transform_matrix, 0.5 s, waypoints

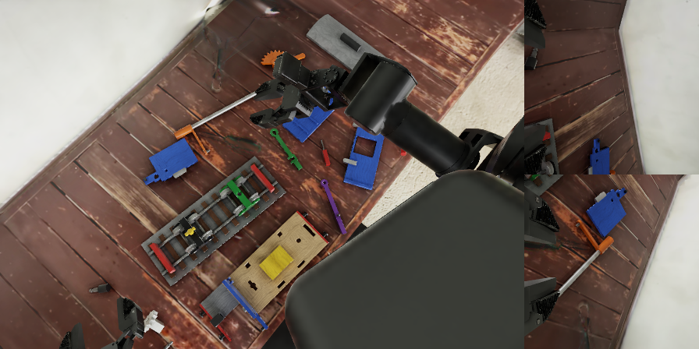R 451 -238 173, 65 36 -67, 51 -86 3, 40. L 382 326 207, 79 -23 -56, -29 -96 -1, 82. Camera 180 48 953, 18 -20 -96, -75 -66 0
right matrix: 0.560 0.511 0.652 0.451 0.361 -0.859 0.364 -0.238 0.746 0.031 -0.666 0.173; gripper: 0.040
left matrix: 0.538 -0.291 0.791 0.382 -0.174 -0.957 -0.234 0.326 0.825 -0.012 -0.565 0.207; gripper: 0.082

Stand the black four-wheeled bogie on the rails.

right matrix: 0.344 0.887 0.307 0.400 0.726 -0.459 0.512 -0.041 0.595 0.046 -0.802 0.140
